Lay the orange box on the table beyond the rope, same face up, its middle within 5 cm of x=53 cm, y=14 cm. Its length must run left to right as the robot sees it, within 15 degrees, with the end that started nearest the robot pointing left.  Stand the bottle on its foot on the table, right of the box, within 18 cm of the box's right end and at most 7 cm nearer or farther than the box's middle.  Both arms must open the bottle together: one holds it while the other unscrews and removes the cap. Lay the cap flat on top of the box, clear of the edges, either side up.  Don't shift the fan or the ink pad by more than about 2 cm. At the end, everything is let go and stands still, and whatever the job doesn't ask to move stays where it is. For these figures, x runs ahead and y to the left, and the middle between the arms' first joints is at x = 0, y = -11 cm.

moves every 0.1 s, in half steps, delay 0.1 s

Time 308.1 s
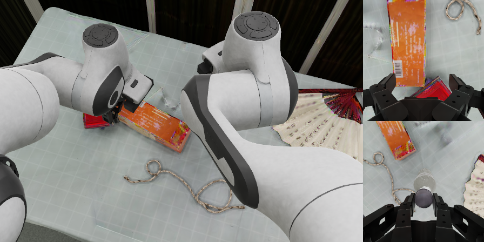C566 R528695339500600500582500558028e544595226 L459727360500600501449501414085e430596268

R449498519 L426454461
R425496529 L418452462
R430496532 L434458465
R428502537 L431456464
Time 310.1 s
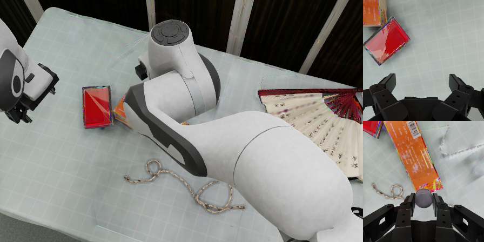C566 R492717350498600499581502559028e540611249 L410707351499600501449500414085e422589245

R459582541503504495490 L509490482
R461582540503506497490 L507492489
R468586536503506497490 L504494494
R477580533503506497490 L503496497
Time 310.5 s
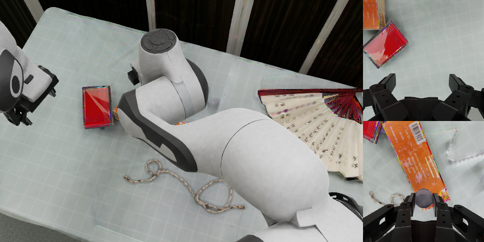C566 R487726352498600498581502559028e538617255 L410706349500600499449500414085e422589244

R485572530503504495490 L503498497
R490554527503504495490
R492546526503504495490
R493540523505504496490
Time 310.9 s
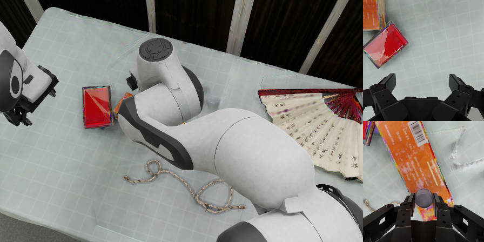C566 R485735353498600498581503559028e536622259 L411706349500600499449500414085e422589244

R493536523505504496490
R494536521504504494490
R496536518504504494490
R494536519504504494490
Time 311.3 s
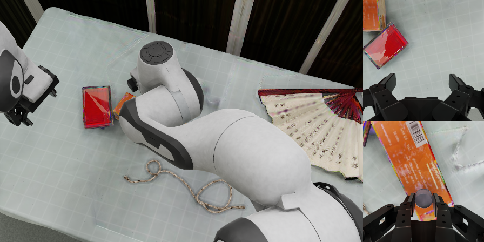C566 R485738354498600498581503559028e536624260 L411706349501600499449500414085e422589243

R494538519503504495490
R496532518503504495490
R496526518503504495490
R496522518504504494490
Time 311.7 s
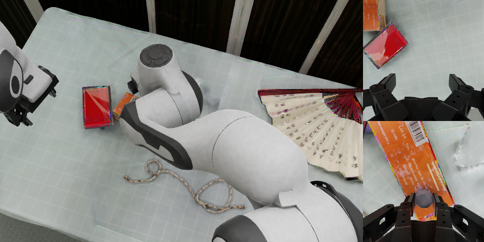C566 R485741354498600498581503559028e536625261 L411705349501600499449500414085e422589243

R496518518504504494490
R494516519504504494490
R495516516504504494490
R496516518504504494490
R496518518504504494490
R497518518504504494490
R497518516503504495490
R495518516503504497490
R495516516503504497490
R495516516503504497490
R495518516503504495490
R495518516503504495490
R497518516503504495490
R497518516503504495490
R497516516503504495490
R495516516503504495490
R495516516503504495490
R496518514503504495490
R496518514503504495490
R496518514503504495490
R496518514503504495490
R496518514503504495490
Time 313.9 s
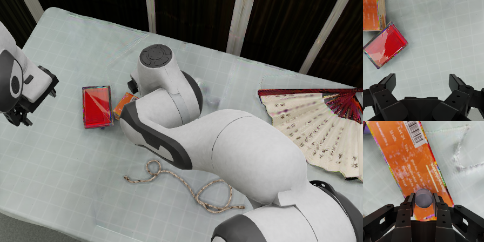C566 R485741354498600498581502558028e536625261 L411705349501600499449500414085e422589243

R494516513
R495512510
R496506508
R498502507
